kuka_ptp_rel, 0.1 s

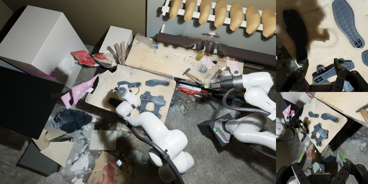R joints 14 -46 -6 -155 40 132 -3, 401 -155 392, 36 60 -72, -1 -77 -64, 86. L joints 4 23 7 -111 -7 136 -12, 621 411 126, 4 -4 -100, 49 -87 5, 70. Camera 380 416 1349, 20 -10 -98, -43 -90 0

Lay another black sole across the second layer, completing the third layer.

R: GRIP(85.2)
L: PTP_REL {A1 0.08, A2 0.01, A3 -0.05, A4 0.06, A5 -0.04, A6 -0.03, A7 -0.19}
L: GRIP(70.4)
